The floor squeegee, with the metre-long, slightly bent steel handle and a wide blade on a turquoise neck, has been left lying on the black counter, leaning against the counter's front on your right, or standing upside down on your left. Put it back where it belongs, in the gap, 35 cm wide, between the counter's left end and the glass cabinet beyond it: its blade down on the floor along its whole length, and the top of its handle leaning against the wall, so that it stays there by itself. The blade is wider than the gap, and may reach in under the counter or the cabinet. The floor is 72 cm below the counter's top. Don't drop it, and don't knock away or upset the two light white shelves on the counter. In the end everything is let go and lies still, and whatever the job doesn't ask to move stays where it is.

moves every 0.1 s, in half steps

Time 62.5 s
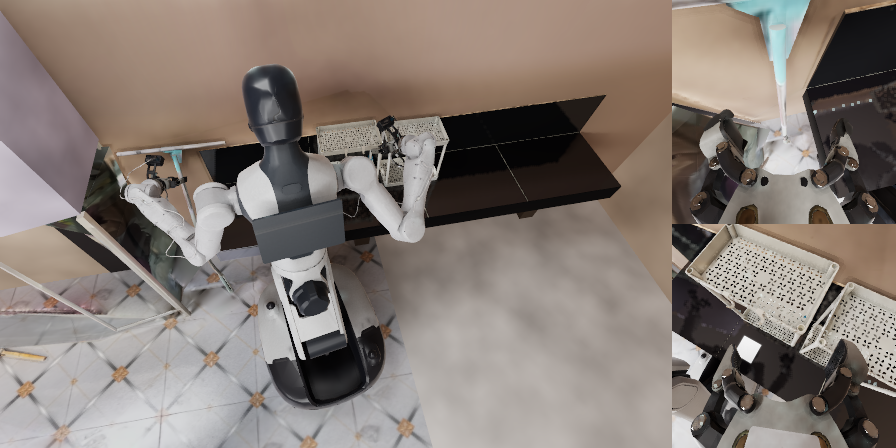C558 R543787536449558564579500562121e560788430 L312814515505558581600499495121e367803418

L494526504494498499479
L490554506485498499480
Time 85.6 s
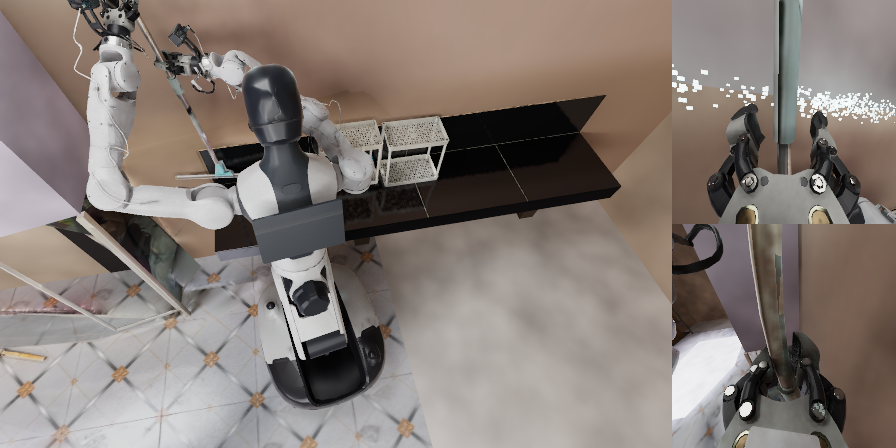C558 R349676520401489499498508600018e473732517 L350620525505448586598484485069e334704411

L499482530
L499490515500500500460
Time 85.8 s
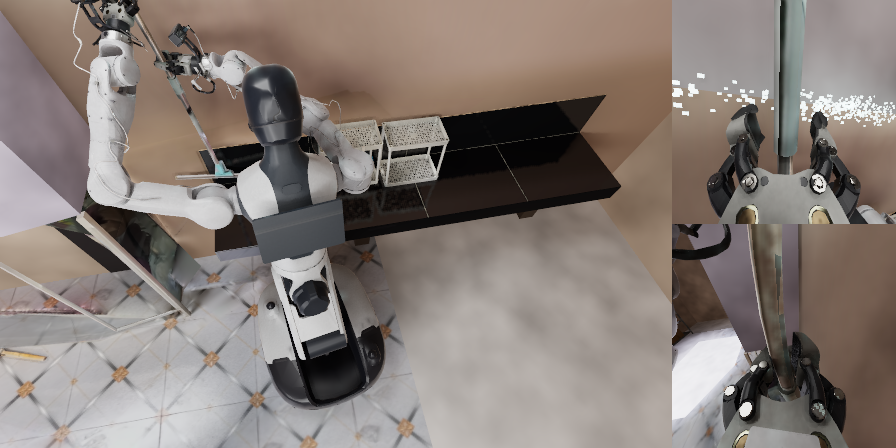C558 R349676520401489499498508600018e473732517 L349618527505448586598484485063e335702413

L499498506500500500460
L499500502501500498460
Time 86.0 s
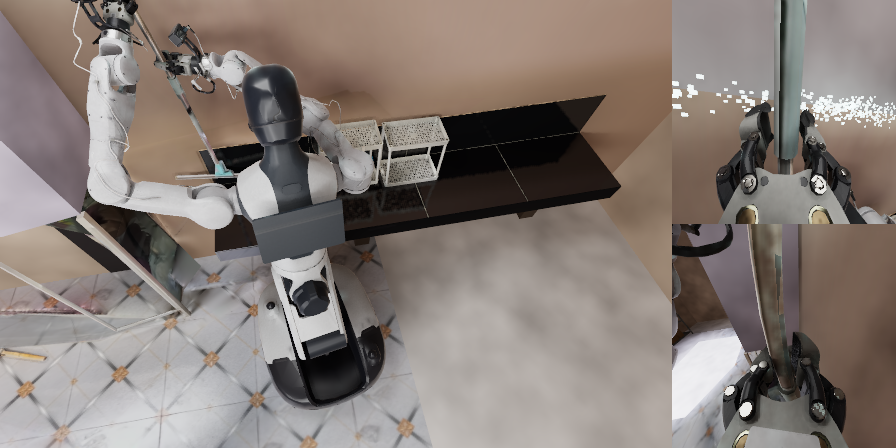C558 R349676520401489499498508600018e473732517 L349618528505448585598484485035e335702414

L500500500500500500462
L500500500500500500468
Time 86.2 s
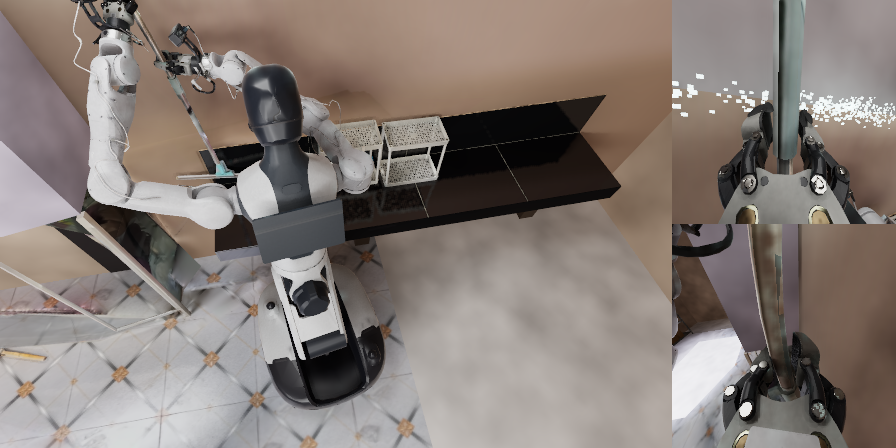C558 R349675520401489499498508600018e473732517 L349618528505448585597484485032e335702414

L500500500500500500468
L500500500500500500468
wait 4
R500502500500500500540
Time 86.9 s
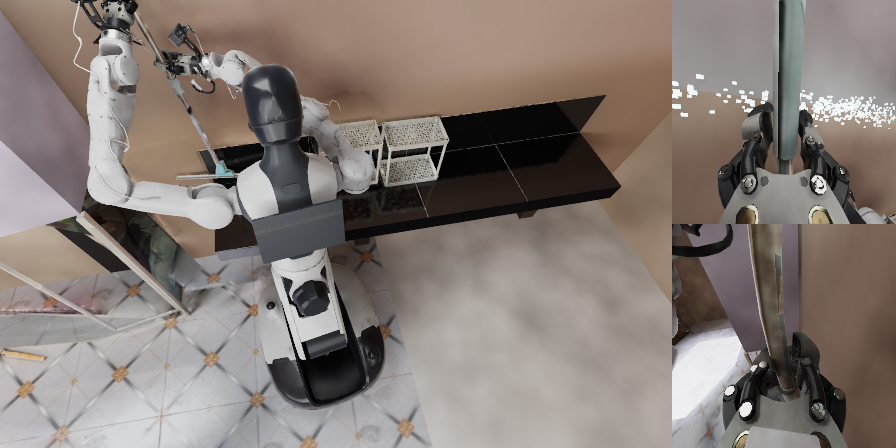C558 R349675520401488499498508600021e473732517 L349618528505448585597484485032e335702414

R500502500500500500540
R500504500501500498540
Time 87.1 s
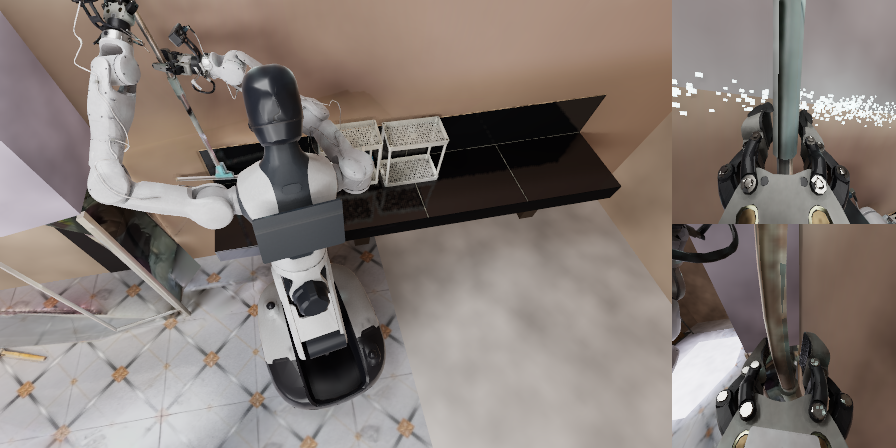C558 R349675520401488498497508600051e473732517 L349618528505449586597484485032e335702414

R499504502501500498536 L501496498
R498504504501500498523
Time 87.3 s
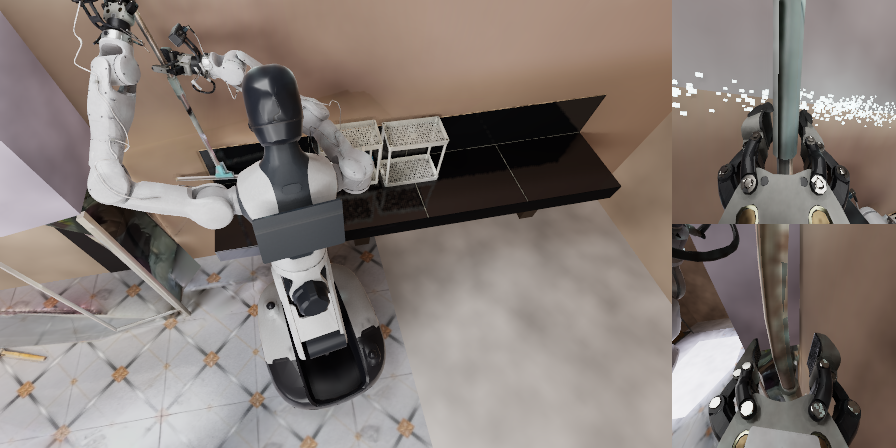C558 R349675520401488498497507600073e473732517 L349618528505449586597484485032e335702414

R498504504500500500511
hold
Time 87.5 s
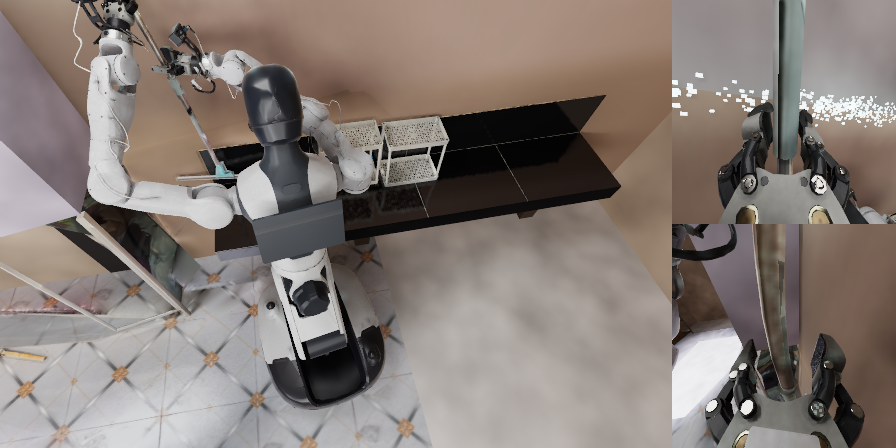C558 R349675520401488498497507600079e473732517 L349618528505448586597484485032e335702414

hold
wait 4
R539504501501500503500
